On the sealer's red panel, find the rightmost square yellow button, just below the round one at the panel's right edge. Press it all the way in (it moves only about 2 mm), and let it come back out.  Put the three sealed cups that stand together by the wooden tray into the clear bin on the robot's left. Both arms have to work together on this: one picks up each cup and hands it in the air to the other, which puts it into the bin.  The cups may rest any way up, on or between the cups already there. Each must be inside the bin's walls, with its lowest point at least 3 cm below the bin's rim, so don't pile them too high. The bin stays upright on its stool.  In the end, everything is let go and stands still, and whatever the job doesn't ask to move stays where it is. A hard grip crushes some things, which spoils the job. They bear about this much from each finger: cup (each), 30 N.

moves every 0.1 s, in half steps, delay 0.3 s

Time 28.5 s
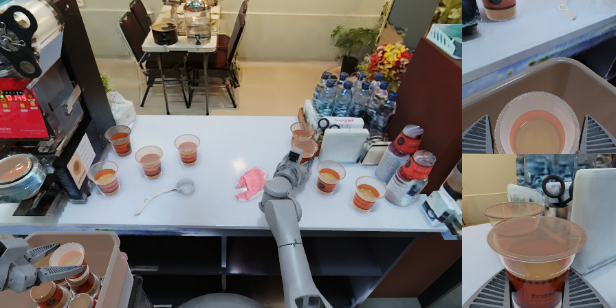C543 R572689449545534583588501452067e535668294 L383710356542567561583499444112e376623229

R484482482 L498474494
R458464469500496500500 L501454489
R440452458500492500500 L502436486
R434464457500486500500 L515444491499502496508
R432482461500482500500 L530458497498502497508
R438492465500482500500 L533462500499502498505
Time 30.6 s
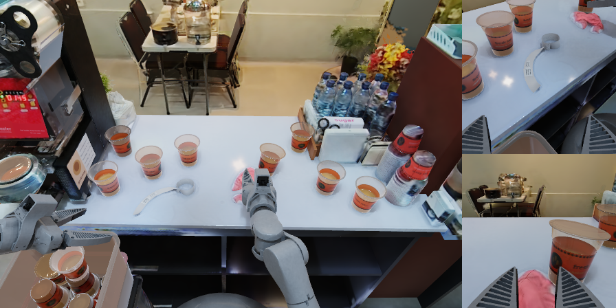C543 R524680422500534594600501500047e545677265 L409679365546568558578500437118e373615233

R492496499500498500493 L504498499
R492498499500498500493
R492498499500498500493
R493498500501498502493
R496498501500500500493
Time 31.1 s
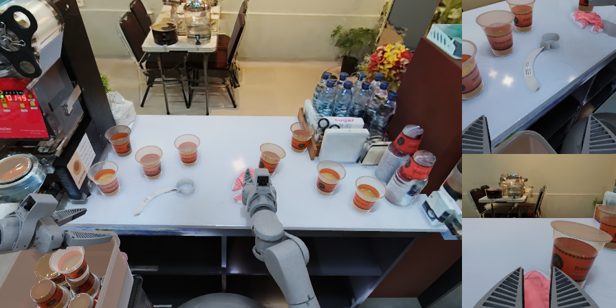C543 R523680422499533594600500501032e546677265 L410679365546568557578500437118e373615233

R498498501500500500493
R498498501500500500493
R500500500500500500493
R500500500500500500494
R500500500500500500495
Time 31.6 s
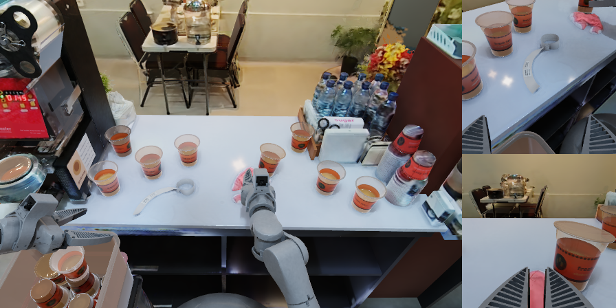C543 R522680422498533594600501502017e546677265 L410678365547567557578500437118e373615233

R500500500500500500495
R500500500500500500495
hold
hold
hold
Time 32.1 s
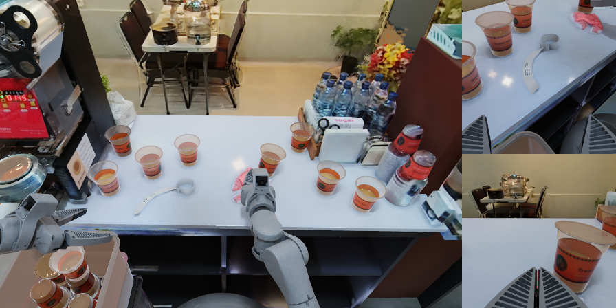C543 R522680422498533594600501502001e546677265 L410678365547567557578500437118e373615233

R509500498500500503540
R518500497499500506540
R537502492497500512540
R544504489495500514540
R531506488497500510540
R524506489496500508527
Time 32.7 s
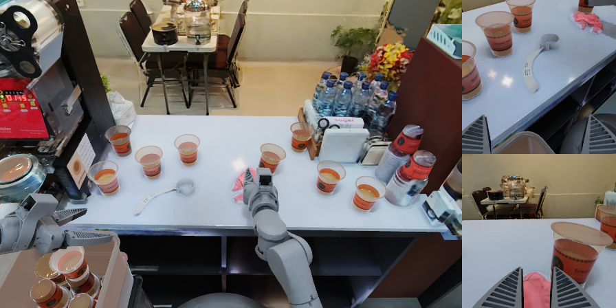C543 R525679422497533594600504502041e546677265 L410678365547567557578500437118e373615233

R525504490496500508511
R522502493496500508500
R518504494498500507500
R514504495499500506500
R511504494
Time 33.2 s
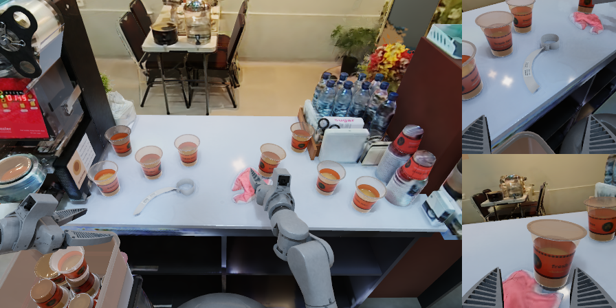C543 R533679420494535593599513502089e548677264 L410678365547567557578500437118e373615233

R512502496498500504500
R512500496
R512502496498500504500
R510502497
R506504495
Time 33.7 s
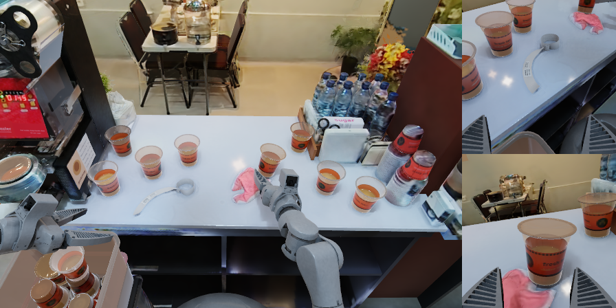C543 R536679419492536593599517502089e548677263 L410678365547567557578500437118e373615233

R502504496
R500504497
R500504497
R500504497
R500504497
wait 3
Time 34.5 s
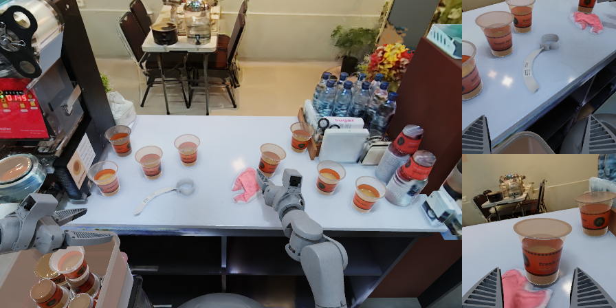C543 R538679419491537593598519502089e548677264 L410678365547567557578500437118e373615233

hold
R502504509
R502508519
R502512539500502503500
R504514555
R504514558
R505510552
R502506542
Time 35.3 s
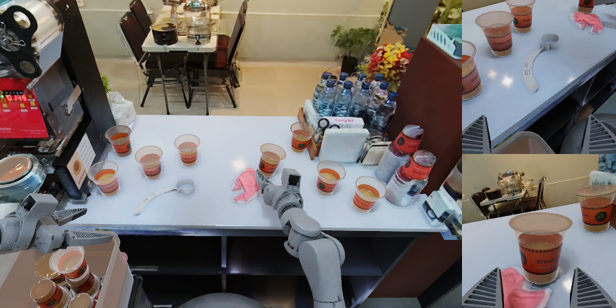C543 R538683423491538592598520501089e548677266 L410678365547567557578500437118e373615233

R498502534
R499500528
R500498526
R499498521
R499498518
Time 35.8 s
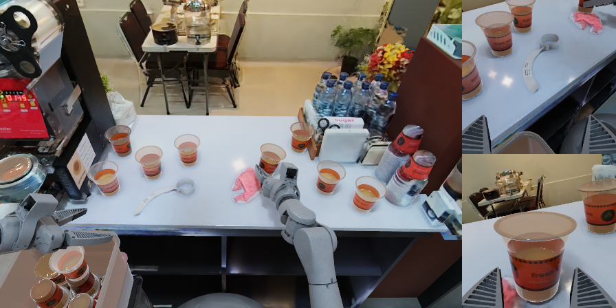C543 R538687433492538592598521500089e548676274 L410678365547567557578500437118e373615233

R498496514
R498496514
R498496514
R499498516
R497496512
